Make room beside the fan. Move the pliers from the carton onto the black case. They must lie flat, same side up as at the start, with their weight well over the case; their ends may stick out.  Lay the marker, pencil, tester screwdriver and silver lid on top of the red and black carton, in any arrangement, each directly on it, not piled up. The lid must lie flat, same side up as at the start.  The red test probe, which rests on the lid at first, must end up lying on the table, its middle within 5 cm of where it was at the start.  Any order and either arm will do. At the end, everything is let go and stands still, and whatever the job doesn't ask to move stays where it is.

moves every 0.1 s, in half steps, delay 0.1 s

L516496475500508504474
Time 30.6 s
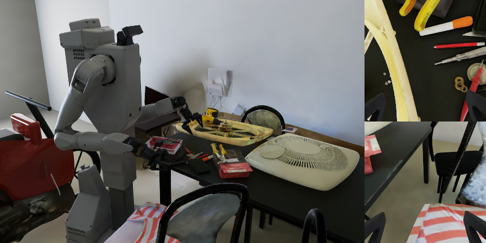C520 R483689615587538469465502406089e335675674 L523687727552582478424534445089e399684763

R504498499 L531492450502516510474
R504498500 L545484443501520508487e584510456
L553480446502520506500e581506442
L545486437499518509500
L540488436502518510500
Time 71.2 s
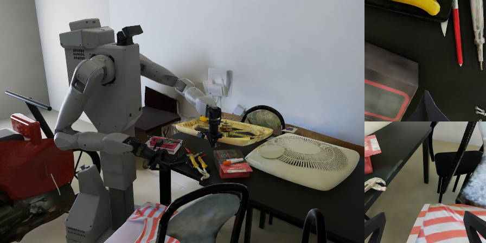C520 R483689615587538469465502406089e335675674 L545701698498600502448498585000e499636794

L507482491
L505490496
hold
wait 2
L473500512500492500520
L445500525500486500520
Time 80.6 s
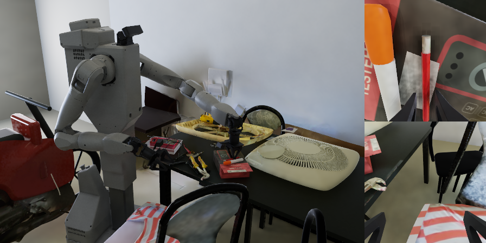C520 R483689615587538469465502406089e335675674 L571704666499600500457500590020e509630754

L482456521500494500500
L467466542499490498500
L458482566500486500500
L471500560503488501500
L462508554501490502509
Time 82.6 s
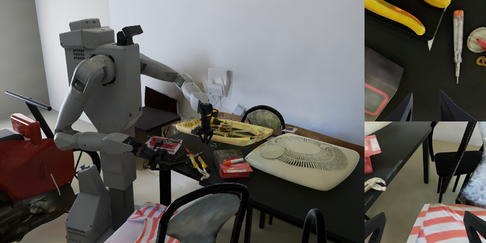C520 R483689615587538469465502406089e335675674 L533697702501600499433502574029e499630804

L472538540503490501500
L474546533500490500500
L472548529500490500500
L468546529501492504500
L479532525503494501500
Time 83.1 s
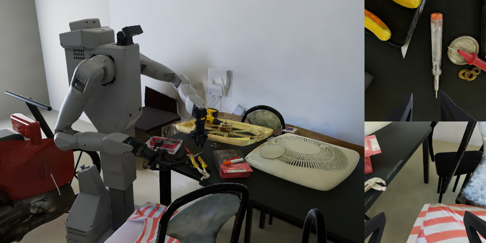C520 R483689615587538469465502406089e335675674 L525707709501600499427502569029e493632811

L493526515
L498524507
L500522504
L498522505
L498518505
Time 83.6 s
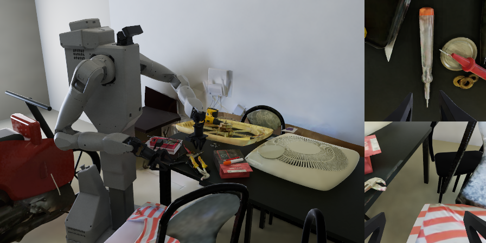C520 R483689615587538469465502406089e335675674 L524712712501600500425501567029e491634813

L499516503
L498518501
L498518501e490516497
L496512501e491514499
L490510502
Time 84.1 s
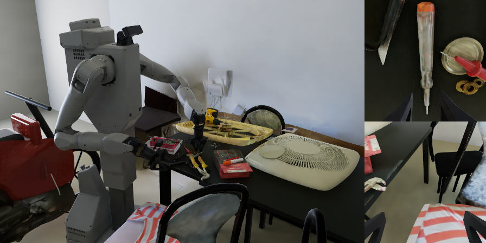C520 R483689615587538469465502406089e335675674 L524716712501600500426501567029e490635812

L496504501
hold
hold
L506502500
L511504500501498502500
L509512501
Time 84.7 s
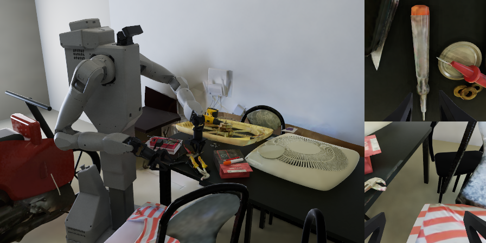C520 R483689615587538469465502406089e335675674 L524718713500600501426500567029e490637812

L504514499
L499516498
L497516499
L496518501
L496516501
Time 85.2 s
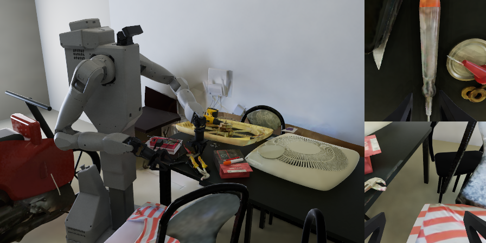C520 R483689615587538469465502406089e335675674 L525720713500600501425500566029e490637811

L498510501500500500477
L497506499500500500477
L496504500500500500490
L496504501498500501493
L498504501498500501493
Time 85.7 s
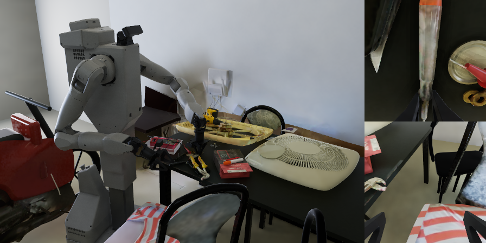C520 R483689615587538469465502406089e335675674 L525721712500600501425500566014e489638810

L497504503500500500493
L497504503
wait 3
L500478500
L500456500
L501462497
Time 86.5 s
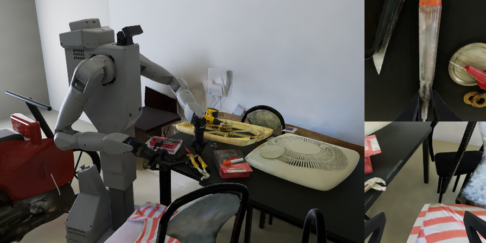C520 R483689615587538469465502406089e335675674 L524720712500600500426500567014e489638810

L510480503
L510494503
L507496502
L504496500
L504496500
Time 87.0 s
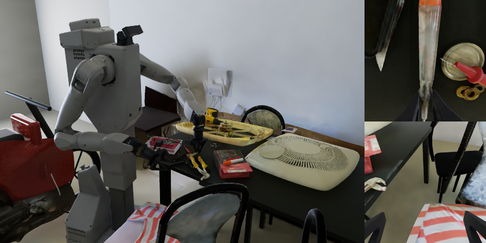C520 R483689615587538469465502406089e335675674 L524717712500600500426500567014e490637811

hold
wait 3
L499480498
L499460498
L527430481499508498490
L555414463499516498490
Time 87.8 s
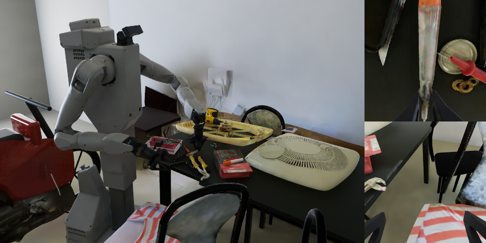C520 R483689615587538469465502406089e335675674 L524713712499600501426498568014e491635811

L577412442497520497490
L583420431497520497490
L569448432497518499490
L561468439497514499490
L555480446499512498490
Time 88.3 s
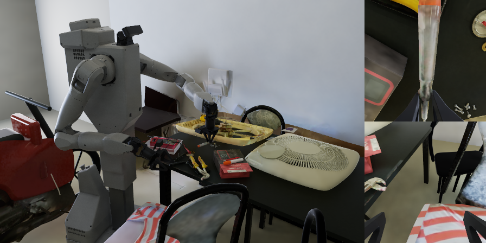C520 R483689615587538469465502406089e335675674 L544694700501600500437500578014e501629800

L532488465500508500490
L535492462500510500490
L545498456500514500490
L560498450499512498490
L536496459497508499490
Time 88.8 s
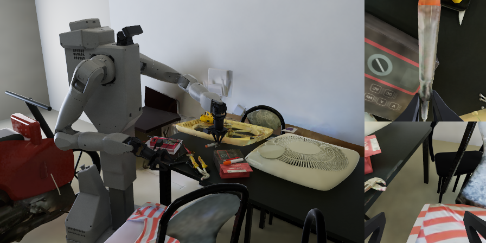C520 R483689615587538469465502406089e335675674 L554693693500600501443499582014e506628789

L533500458498510501490
L545506456500512500490
L559506453500512500490
L535498457499510498490
L528510460499510498490
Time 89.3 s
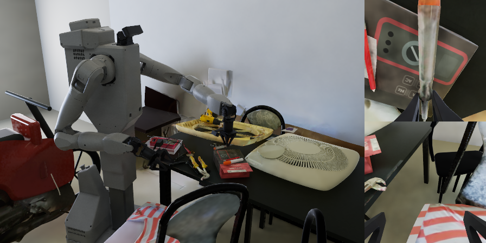C520 R483689615587538469465502406089e335675674 L566693683500600500451500587014e510627775

L527526464500510500490e508494452
L530532472500508500490e507496450
L522520473500508500490
L517512472498508501490
L511506479
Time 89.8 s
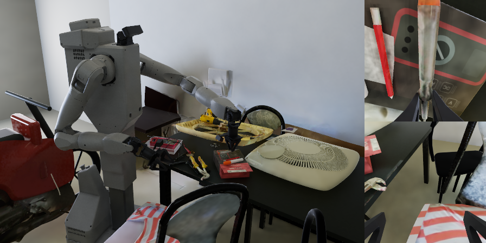C520 R483689615587538469465502406089e335675674 L572699678500600501457499590014e511627766

L502510489
L498516494
L497520497
L496520495
L493520494
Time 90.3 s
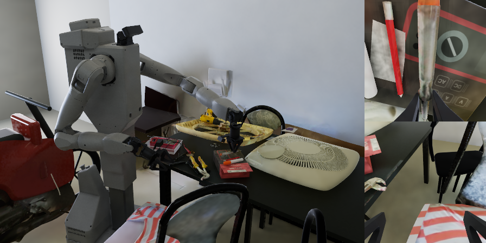C520 R483689615587538469465502406089e335675674 L574700677500600500457500590014e511627763

L493520494
L493520494
L494514496500502500515
L492510496502502499515
L494508496500502500512
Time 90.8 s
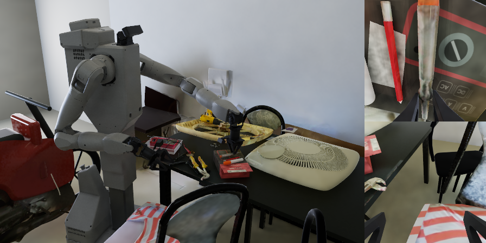C520 R483689615587538469465502406089e335675674 L574702676500600499457500590020e511628762

L494508496
L494506496
L494506496
L495506498
L497504497
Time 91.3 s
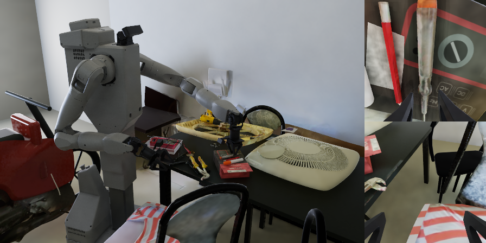C520 R483689615587538469465502406089e335675674 L573703676500600499457500590027e510628762

hold
hold
hold
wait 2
L501478502
L501456502
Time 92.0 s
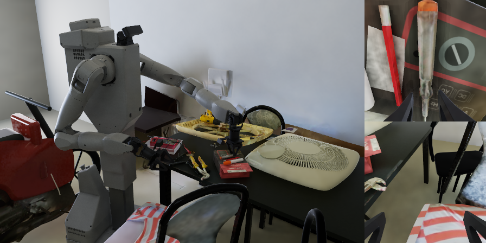C520 R483689615587538469465502406089e335675674 L573703676499600499458500591027e510628763

L484444510499482503500
L475440524497466503500
L462456542495460504534
L450478550498460505534
L435500554497460510521
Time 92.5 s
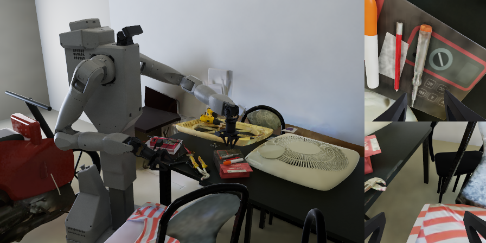C520 R483689615587538469465502406089e335675674 L565690679499600496437503578058e510627773

L432508553497460510500
L457508535498476505500
L462504535497476503500
L454496536495466504500
L461494523495478504500
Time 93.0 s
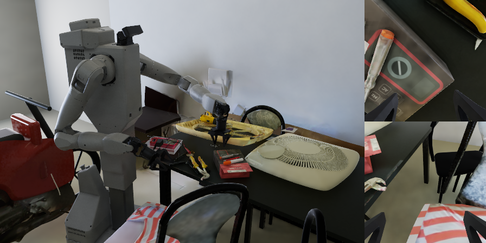C520 R483689615587538469465502406089e335675674 L552692686495600493420501560061e505631786

L460506536497476503500
L452502539495464504500
L456504531498478505500
L460506536497478503500
L454500538494466502500
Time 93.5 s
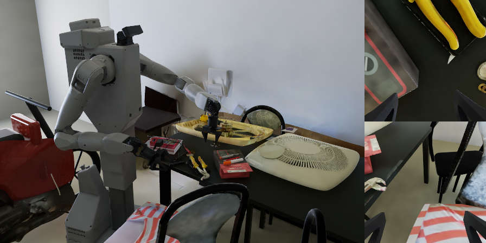C520 R483689615587538469465502406089e335675674 L542693693496599487408501539061e498634799

L457498527497476503500
L454512538498476505500
L450508544495464504500
L450506527496478506500e383630494
L467514525500482504500e402612487
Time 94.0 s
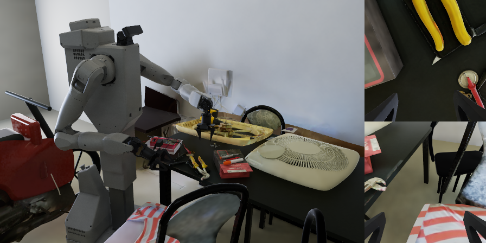C520 R483689615587538469465502406089e335675674 L534691699497598482402501522061e490640806

L443520532496470506500e330672456
L417526541492456507500e275700434
L406542556489442506500e223714414
L392556572488430507500e175716400
L387578586488416507500e136712374
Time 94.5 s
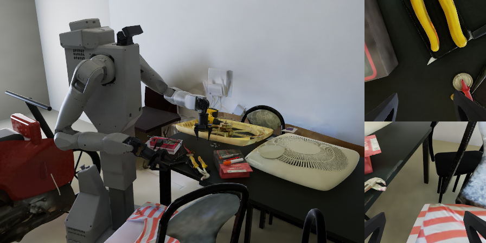C520 R483689615587538469465502406089e335675674 L529691698500598479401503516061e477655802

L399576590490420508500e162684386
L409574595493426509500e193656400
L421570599495432510500e226628416
L416588608493424511500e198620392
L423580599496432512500e228598393
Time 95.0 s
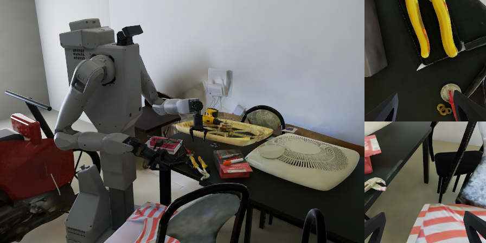C520 R483689615587538469465502406089e335675674 L523694699505596474400505501061e455672793

L429574590498442511500e259580395
L430584583498440511500e262564385
L433590572495442510500e272548379
L437588560495446510500e292532376
L444576546496456508500e326520381
